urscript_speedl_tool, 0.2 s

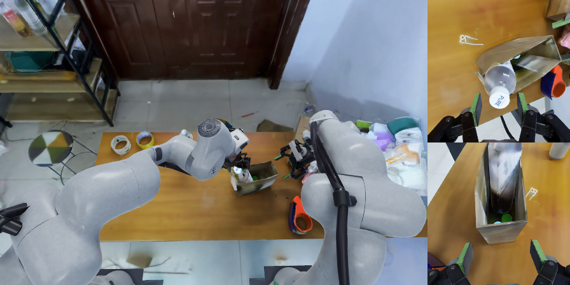R 308 976 401, -70 68 -20, -27 0 96, 88. L 109 887 362, 33 94 2, 93 -32 -16, 57. Camera 1108, 1 88 48, 100 -2 0

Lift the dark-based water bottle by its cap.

speedl(in_tool([0.000, 0.000, 0.000, 0.00, 0.00, 0.00]), a=5) # right
rq_move(0) # right
speedl(in_tool([-0.002, -0.001, 0.004, 0.00, 0.00, 0.00]), a=5) # left
rq_move(196) # left
